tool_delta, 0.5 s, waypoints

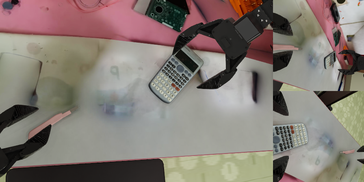R 321 679 236, -49 78 -38, -62 -1 78, 92. L 3 680 107, 67 47 57, 64 0 -77, 37. Camera 731, 28 93 25, 96 -29 0

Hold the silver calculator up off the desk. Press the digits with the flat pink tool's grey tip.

R500505506505499495500 L495508505497500501497
